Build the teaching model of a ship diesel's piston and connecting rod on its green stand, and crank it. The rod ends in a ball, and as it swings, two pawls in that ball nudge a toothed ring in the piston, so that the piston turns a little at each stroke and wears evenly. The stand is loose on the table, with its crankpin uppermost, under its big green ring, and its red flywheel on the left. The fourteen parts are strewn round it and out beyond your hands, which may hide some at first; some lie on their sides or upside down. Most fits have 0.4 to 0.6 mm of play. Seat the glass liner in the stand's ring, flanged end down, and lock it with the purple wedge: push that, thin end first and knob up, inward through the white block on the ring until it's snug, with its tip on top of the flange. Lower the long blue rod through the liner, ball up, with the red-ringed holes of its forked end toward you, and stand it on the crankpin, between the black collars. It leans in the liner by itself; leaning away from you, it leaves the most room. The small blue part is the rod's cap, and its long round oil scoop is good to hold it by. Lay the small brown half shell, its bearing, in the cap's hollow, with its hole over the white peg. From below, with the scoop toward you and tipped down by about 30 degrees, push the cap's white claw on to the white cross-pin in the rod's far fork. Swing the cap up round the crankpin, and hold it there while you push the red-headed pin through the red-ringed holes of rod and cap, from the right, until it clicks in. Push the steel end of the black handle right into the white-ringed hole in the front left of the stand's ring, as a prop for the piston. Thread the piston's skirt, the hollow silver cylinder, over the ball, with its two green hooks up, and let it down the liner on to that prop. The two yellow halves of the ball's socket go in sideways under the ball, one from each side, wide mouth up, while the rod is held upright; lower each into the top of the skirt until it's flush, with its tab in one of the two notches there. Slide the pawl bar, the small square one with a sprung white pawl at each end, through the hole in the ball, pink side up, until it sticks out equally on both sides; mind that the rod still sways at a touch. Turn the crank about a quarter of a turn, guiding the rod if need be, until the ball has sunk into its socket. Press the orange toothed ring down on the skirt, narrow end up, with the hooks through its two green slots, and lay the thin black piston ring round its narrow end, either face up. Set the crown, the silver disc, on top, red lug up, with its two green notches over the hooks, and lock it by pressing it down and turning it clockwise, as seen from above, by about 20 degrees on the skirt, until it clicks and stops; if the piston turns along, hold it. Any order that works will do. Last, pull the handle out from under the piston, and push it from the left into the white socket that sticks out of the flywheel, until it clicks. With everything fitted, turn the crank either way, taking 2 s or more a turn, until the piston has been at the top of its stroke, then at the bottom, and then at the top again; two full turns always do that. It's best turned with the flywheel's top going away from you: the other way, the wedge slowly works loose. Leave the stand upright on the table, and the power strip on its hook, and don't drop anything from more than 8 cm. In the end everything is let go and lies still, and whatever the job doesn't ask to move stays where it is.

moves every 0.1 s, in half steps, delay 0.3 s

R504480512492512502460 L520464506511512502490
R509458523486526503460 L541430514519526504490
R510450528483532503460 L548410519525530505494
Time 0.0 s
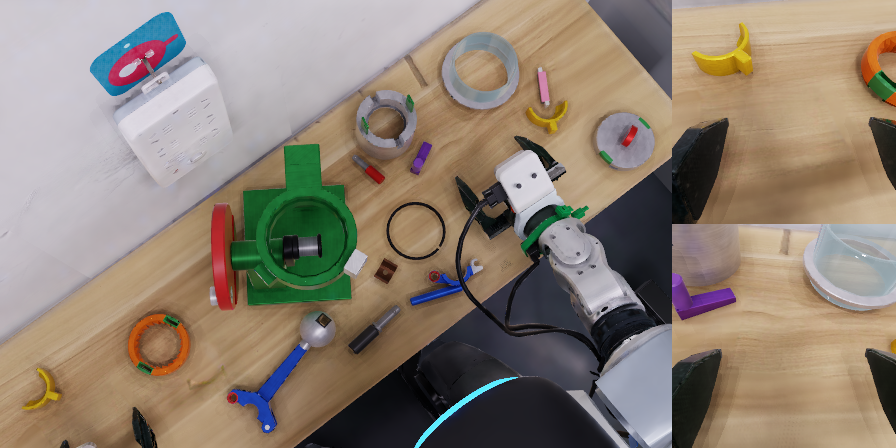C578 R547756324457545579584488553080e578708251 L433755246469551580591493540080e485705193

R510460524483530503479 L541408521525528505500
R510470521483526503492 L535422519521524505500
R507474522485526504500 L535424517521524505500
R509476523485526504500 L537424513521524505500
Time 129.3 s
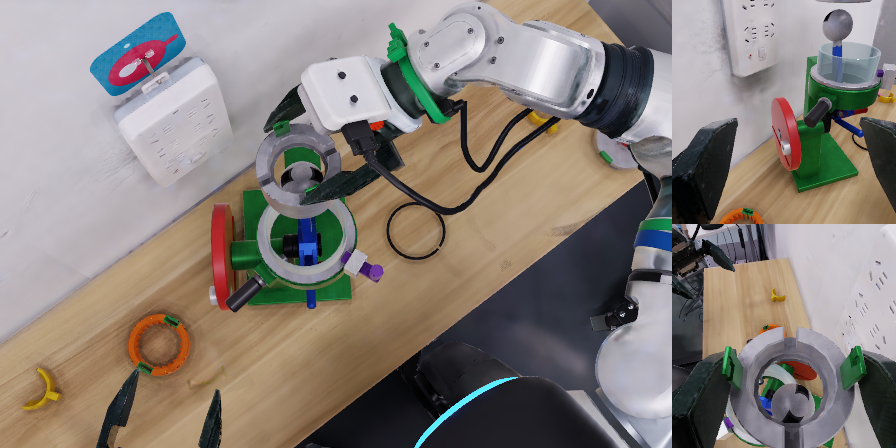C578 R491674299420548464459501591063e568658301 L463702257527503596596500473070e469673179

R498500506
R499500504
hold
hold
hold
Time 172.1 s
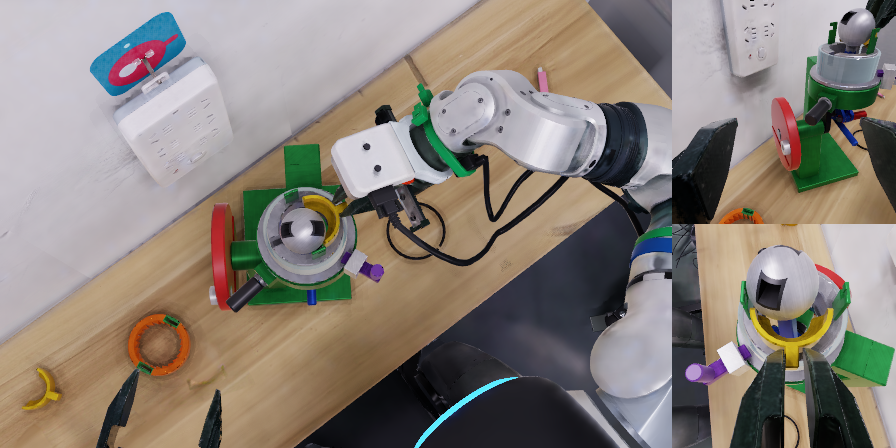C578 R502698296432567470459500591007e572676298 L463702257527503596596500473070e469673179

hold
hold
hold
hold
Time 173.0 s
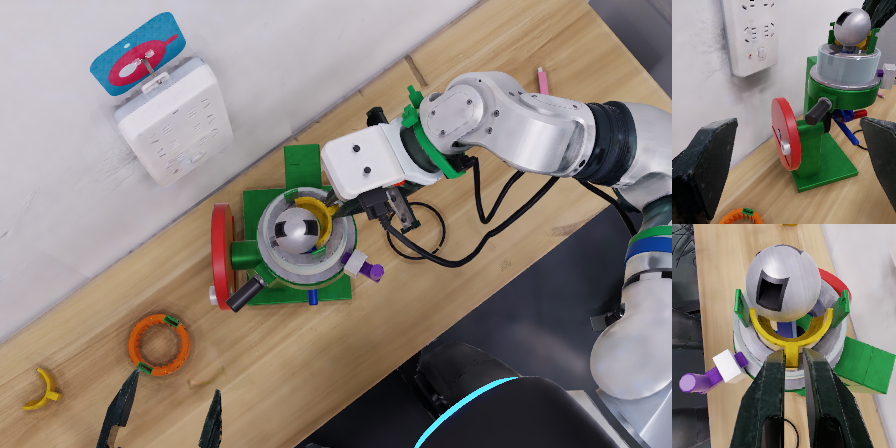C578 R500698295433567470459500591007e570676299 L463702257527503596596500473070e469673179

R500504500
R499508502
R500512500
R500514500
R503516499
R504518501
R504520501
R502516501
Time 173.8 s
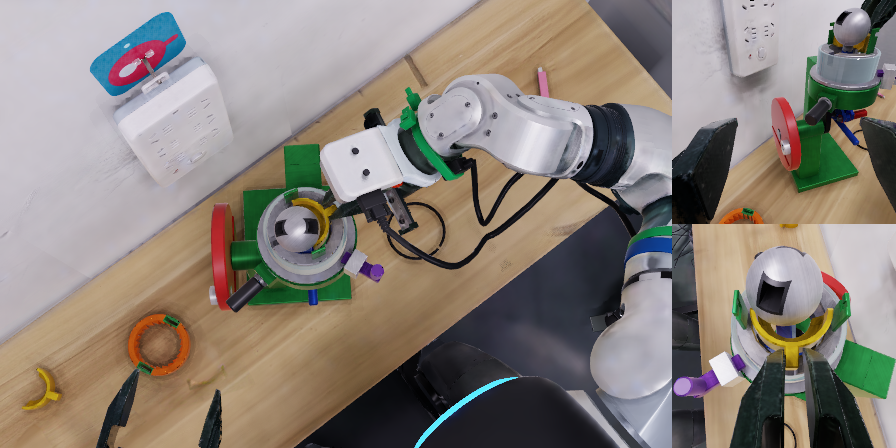C578 R500699295432567470458499591007e570677299 L463702257527503596596500473070e469673179

R503514502
R503510502
R504508501
R504506501
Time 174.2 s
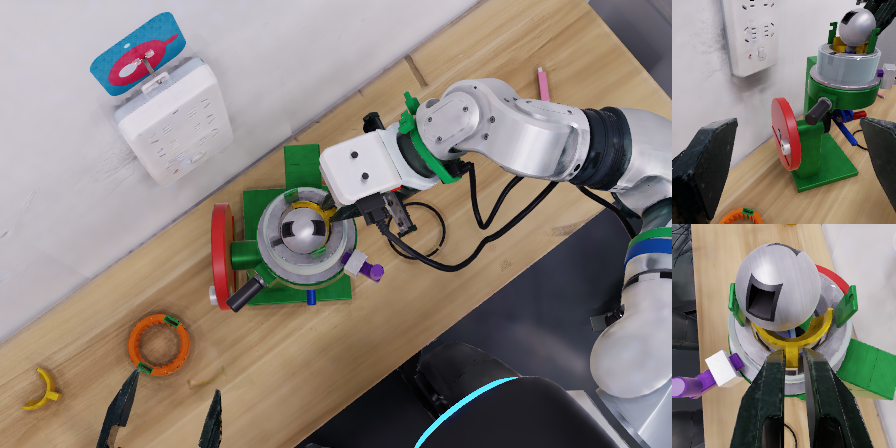C578 R500701295432567470458499591007e570678298 L463702257527503596596500473070e469673179

R504506501
R505506503
R503504502
R503502502
hold
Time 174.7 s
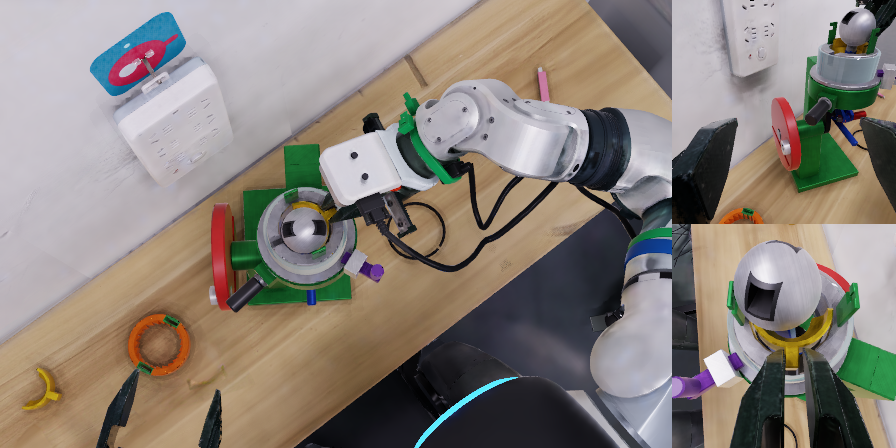C578 R500702295432567470459499591007e571678298 L463702257527503596596500473070e469673179

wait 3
L484516501493486495460
L470532501487472491460
R500500500499500502514 L461544500481464489468
R500500500499500502512 L461546500481462489487
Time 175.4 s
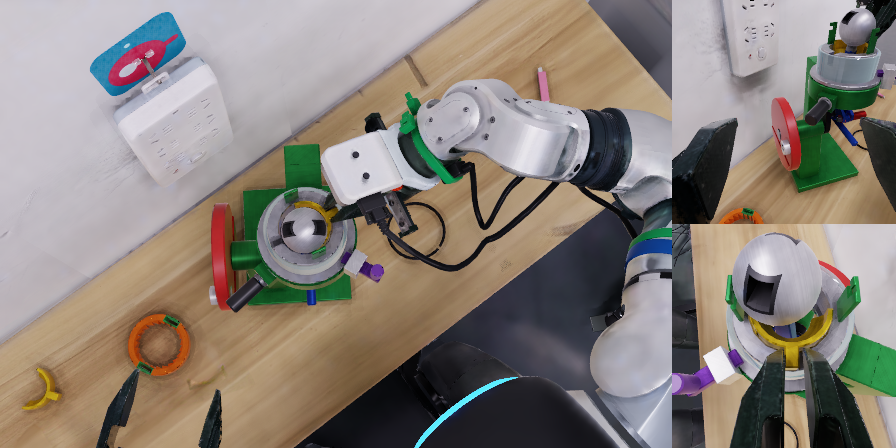C578 R500702295432567470459500591007e571678298 L463702257526503597597500474063e469673179

R509474504501500503509 L460546499481462489500
R520448506 L462548498481460489500
R539454507497506515540 L462548498479460488500
R550476505490510529540 L461548500480460486500
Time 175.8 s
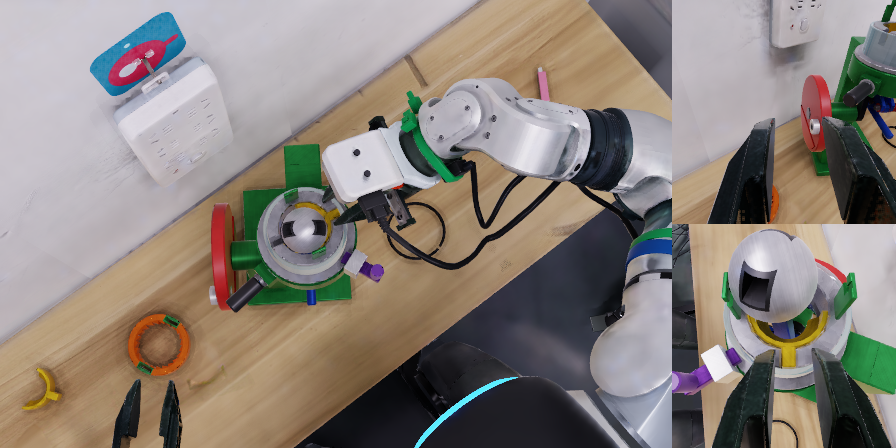C578 R501702296432567471460499592018e572678298 L456709257506512599600493495025e469673179

R554492506490514539537 L461548497480462486500
R548482511495516545518 L461550497482462487500
R546478515499518548507 L462550495479460488500
R548478519500518549500 L463552497479460488500
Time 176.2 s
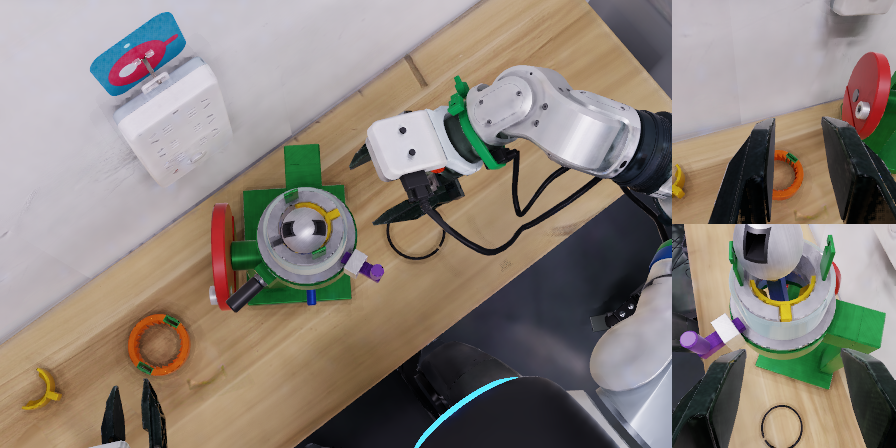C578 R510700300426562474468501595057e581678293 L449717256483524596597487521025e470675179

R550480520500518549500 L465552495477462487500
R556488524499520543500 L465550495479462488500
R560494522499522540500 L461552493479460488500
R563498522497522539500 L462552491479460488500
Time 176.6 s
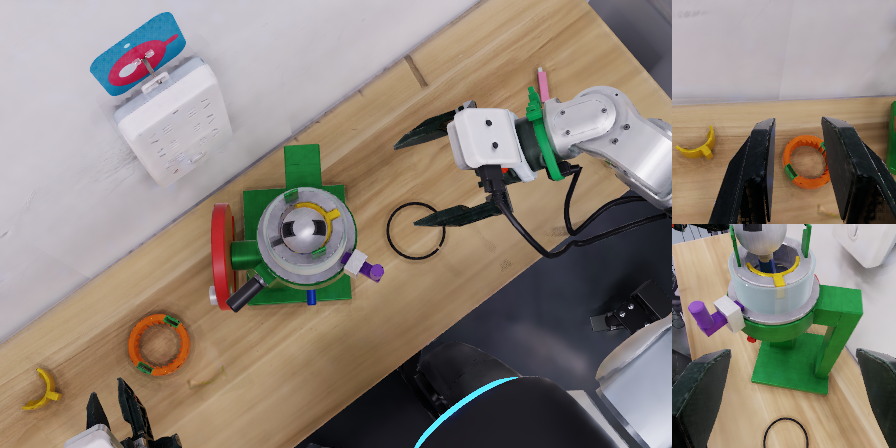C578 R519700302410540483481500598069e594684279 L442725256462535586588485545025e469680181

R564500520497520539500 L462554491477462487500
R564502520495520538500 L462552491476462489500
R544502511497512525500 L462552491476462489500
R520496502498504513500 L461552490476462489500
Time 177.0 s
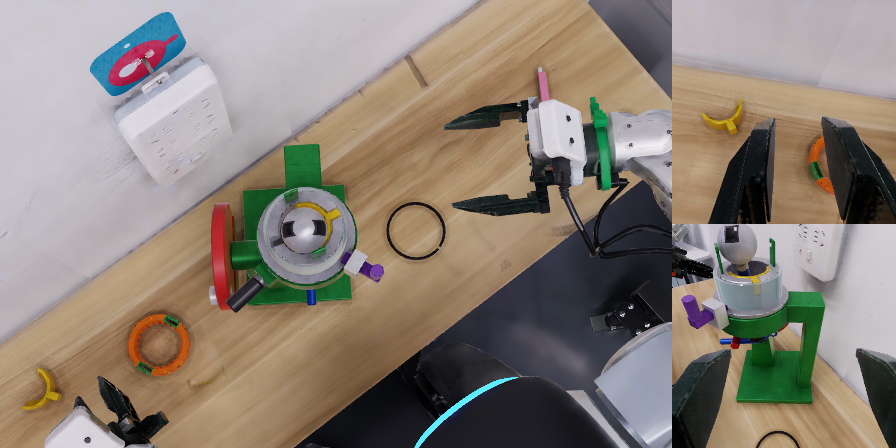C578 R530701307401516497497500600069e596691267 L435733255446547570573485566025e469686186

R503494495 L464546489478464490500
R500494493 L468540490481468492500
R500494493 L475534490485474494500
R500494493 L483520493489484498500
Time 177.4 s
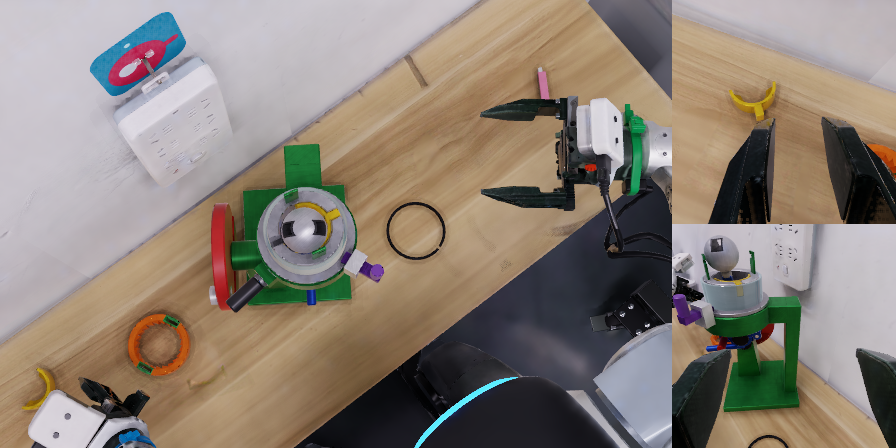C578 R537702309400504504504500600069e595695262 L429741255436559550555489583025e468692193

R500496493 L486514495492488497500
R499498494 L488512499494490498500
R498498496 L486512503494488498500
L487512501494490498500
